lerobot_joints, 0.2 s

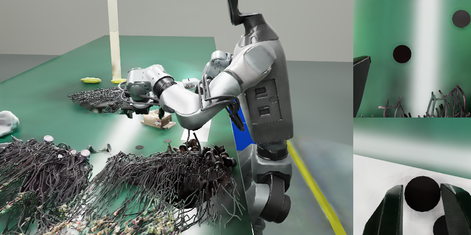R joints -2 -51 -14 -22 29 74 31, 200 -293 25, 38 10 -92, 24 -97 -1, 25. L joints -60 50 -32 -10 -12 55 -71, 295 62 117, 7 -61 -79, -99 -12 0, 82. Camera 32 901 468, 19 -91 -37, -98 -20 0
{"right_j1.pos": -1.5, "right_j2.pos": -50.7, "right_j3.pos": -14.5, "right_j4.pos": -21.5, "right_j5.pos": 29.0, "right_j6.pos": 73.8, "right_j7.pos": 31.1, "right_grip.pos": 30, "left_j1.pos": -59.7, "left_j2.pos": 49.7, "left_j3.pos": -32.1, "left_j4.pos": -10.0, "left_j5.pos": -12.4, "left_j6.pos": 54.7, "left_j7.pos": -70.7, "left_grip.pos": 100}

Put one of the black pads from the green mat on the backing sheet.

{"right_j1.pos": -1.4, "right_j2.pos": -50.9, "right_j3.pos": -15.1, "right_j4.pos": -22.1, "right_j5.pos": 29.0, "right_j6.pos": 73.6, "right_j7.pos": 31.2, "right_grip.pos": 24, "left_j1.pos": -59.7, "left_j2.pos": 49.7, "left_j3.pos": -32.1, "left_j4.pos": -10.0, "left_j5.pos": -12.4, "left_j6.pos": 54.7, "left_j7.pos": -70.7, "left_grip.pos": 100}
